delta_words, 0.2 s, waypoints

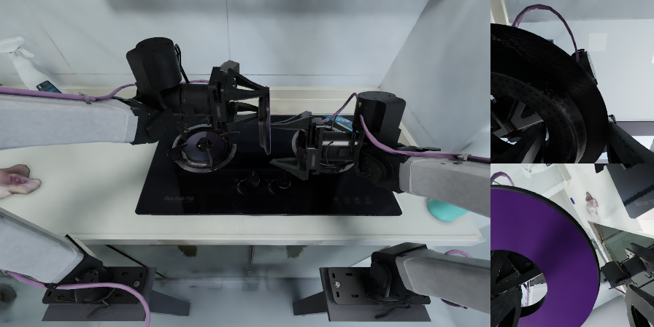R 67 336 300, -97 17 18, 6 87 -49, 75. L 29 252 332, 100 0 -5, 0 -100 -1, 41. Camera 544, 0 80 60, 100 0 0

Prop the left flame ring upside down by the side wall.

R left 10 down 2 away 7 cw 2 open 1 L close 41
